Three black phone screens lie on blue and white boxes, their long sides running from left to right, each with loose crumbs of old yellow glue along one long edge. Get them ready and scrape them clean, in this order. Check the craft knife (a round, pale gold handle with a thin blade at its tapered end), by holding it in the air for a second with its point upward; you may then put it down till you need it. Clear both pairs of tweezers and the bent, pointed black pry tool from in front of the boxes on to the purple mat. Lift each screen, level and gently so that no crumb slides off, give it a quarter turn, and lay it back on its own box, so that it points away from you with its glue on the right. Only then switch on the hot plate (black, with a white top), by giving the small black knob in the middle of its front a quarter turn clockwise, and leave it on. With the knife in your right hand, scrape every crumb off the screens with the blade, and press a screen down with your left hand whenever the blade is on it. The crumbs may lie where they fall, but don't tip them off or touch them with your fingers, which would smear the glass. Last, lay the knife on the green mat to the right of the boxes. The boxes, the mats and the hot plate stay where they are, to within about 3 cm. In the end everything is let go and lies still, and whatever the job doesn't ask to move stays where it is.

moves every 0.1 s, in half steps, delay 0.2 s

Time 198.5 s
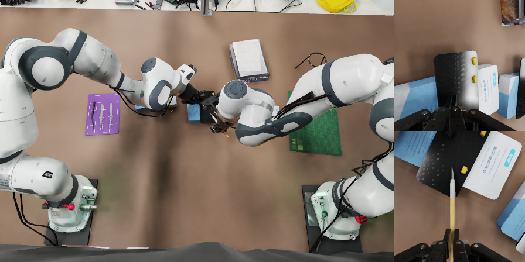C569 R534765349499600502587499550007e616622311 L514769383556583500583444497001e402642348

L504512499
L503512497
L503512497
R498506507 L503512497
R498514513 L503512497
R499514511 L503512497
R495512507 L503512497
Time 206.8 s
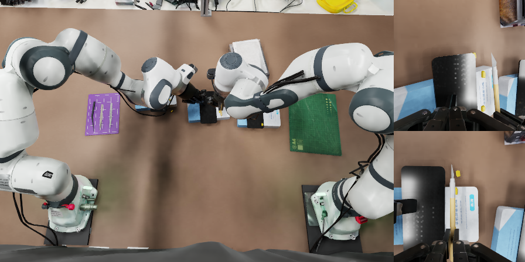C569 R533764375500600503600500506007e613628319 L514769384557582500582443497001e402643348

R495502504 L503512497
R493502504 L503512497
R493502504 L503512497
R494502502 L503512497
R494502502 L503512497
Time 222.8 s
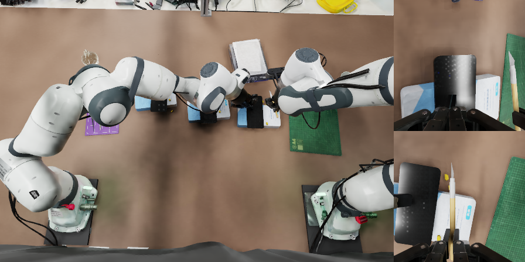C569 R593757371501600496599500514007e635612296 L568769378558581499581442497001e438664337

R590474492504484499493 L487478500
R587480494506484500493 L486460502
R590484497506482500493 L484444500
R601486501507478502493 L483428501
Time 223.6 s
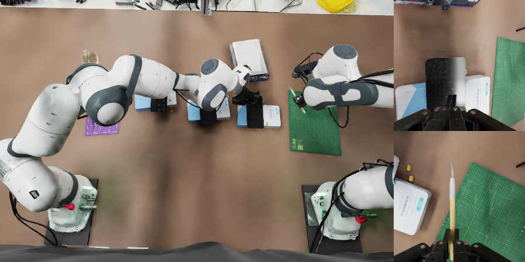C569 R619755374500600499594501534007e641610289 L569763379559581500581441497001e437661336

R580496498507484502493 L447442493496498511540
R566506497506488500493 L426442490497498515540
R551516496506488500493 L406444485498498520540
R549526495506488500493 L391442483498498523539
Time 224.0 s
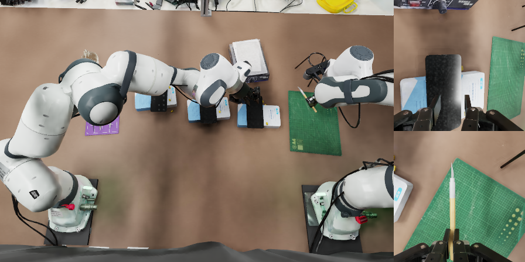C569 R632756375498600502590501544007e644610289 L566755378556583499583444497050e434653333

R537540494503492500493 L380436479498498525526
R527552495 L374434479499498527514
R516560497 L371434478499498527500
R512564498 L370438477499498527500
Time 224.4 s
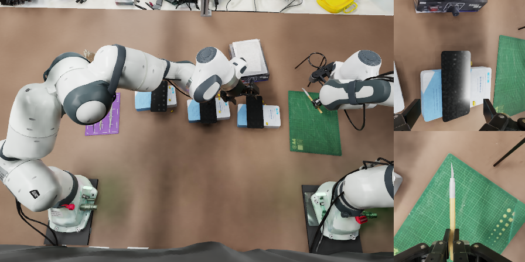C569 R637759375498600504588500548007e644611291 L557750377550587499587450497088e430645331

R509562498 L377442476499498524500
R507556499 L387450478501496523500
R503546500 L401458482501496520500
R500538503 L413464485500496518500
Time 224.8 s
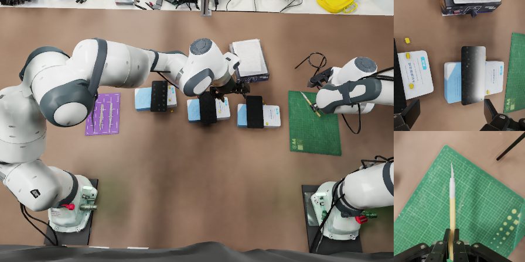C569 R638769374498600504588500548007e643613300 L543741374540592499592460497088e422633325

R498530504 L425470485499496514500
R498524507 L436474489500498513500
R498518507 L440478491499498511500
R499516508 L445480491501498510500
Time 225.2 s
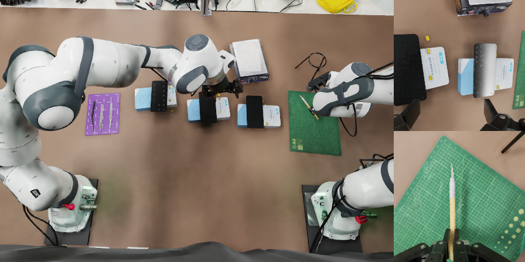C569 R638773374498600504588500548007e642614305 L536738373535594499594465497088e419628321

R499516508 L452482493499496508500
R499518508 L459484495501496507500
R499520508 L464486494500496506500
R499520508 L468486496500496506500
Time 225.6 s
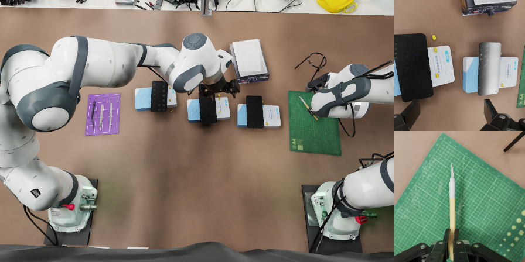C569 R638775374498600504588500548007e641615308 L533737372532595499595468497088e417627320

R501516507 L468488496500498506500
R502512506 L468486496500498506500
R502508506500500500527 L471486496
R502504506500500500527 L480488496
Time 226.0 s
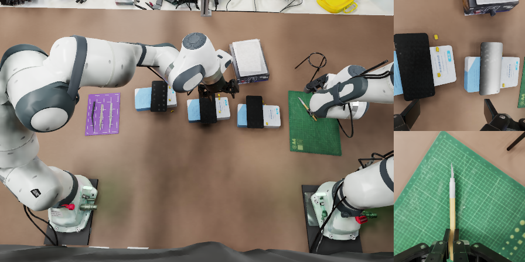C569 R638777374498600504588500548007e641616309 L531737372531595499595469497088e416626319

R502504506500500500527 L490494495
R502504506498500501515 L500500494
R502504506 L505504496
R501504504 L507506499
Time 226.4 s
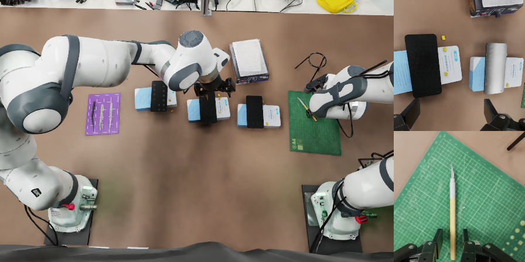C569 R638777374498600504588500548032e641616310 L528735372530595499595470498088e414624318

L507504502
L507504505
L507504505
L507504505
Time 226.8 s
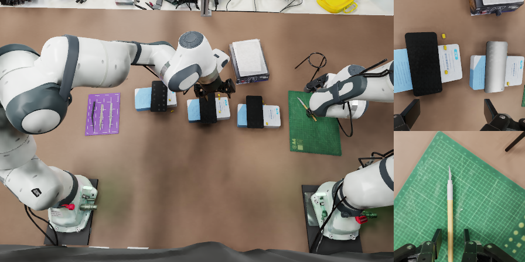C569 R638778375498600504588500548034e641617311 L528735371530596499595470498088e414624318

R500498497 L508504503
R500498497 L507504502
L508502503
L508500503
L507498505
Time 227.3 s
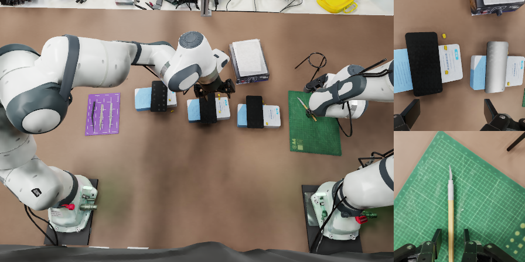C569 R638778375498600503588500548034e641617311 L528735371529596499596471498088e414624318

L505498503
hold
hold
hold
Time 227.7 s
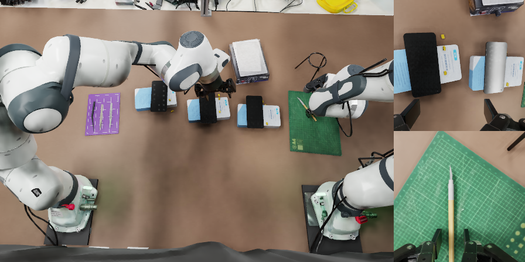C569 R638778374498600503588500548034e641617311 L528735372530595499595470498088e414625318

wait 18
R502476499
R502456499
R502428499502500499540
R500408500502498499540
R500386497503498497540
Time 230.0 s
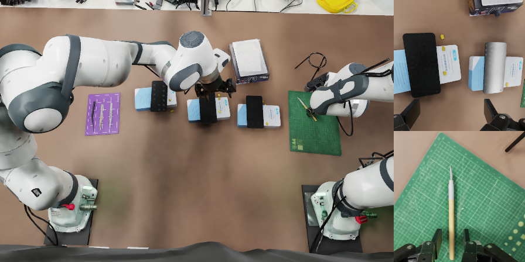C569 R638775375497600503588501548034e642615308 L529735372530595499595470498088e415625318

R499372493503500497540
R499386490502500496527
R502406490503502495515
R506446492503502495500
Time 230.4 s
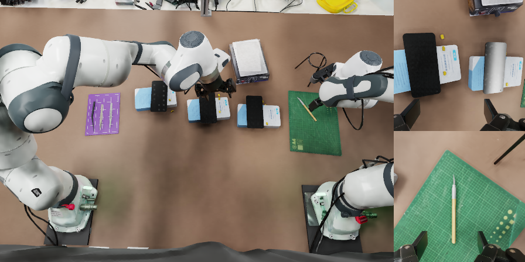C569 R638759376496600502587503549079e644611293 L529735372530595499595470498088e415625318

R510478494502502493500
R512502492502502493500
R512512495499502493500
R513512497499502493500
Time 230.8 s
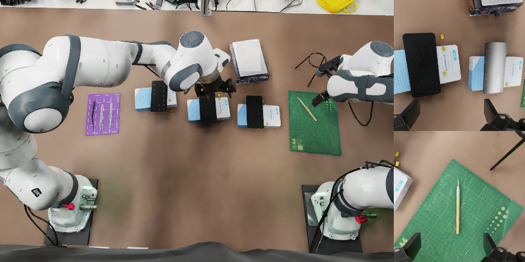C569 R637749375495600504587503549087e646610280 L529735372530595499595470498088e415625318

R513510500501502492500
R508508501500502494500
R504508502
R501506504
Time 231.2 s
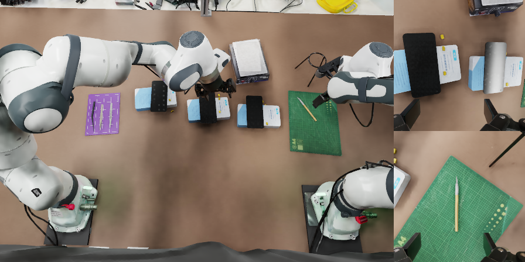C569 R638749374497600503587502548087e646610280 L529735372530595499595470498088e415625318

R498504507
R497504505
R495504504
R497504503
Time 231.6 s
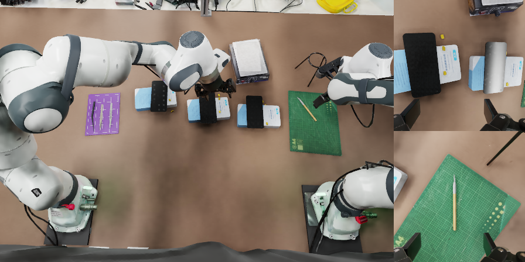C569 R639750374498600503588500548087e646610280 L529735372530595499595470498088e415625318

R498504501
R500504503
R501504502
hold
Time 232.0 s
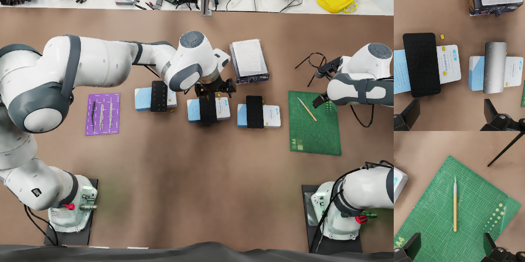C569 R638750374498600504588500548087e646610280 L529735372530595499595470498088e415625318

hold
hold
hold
R500498503
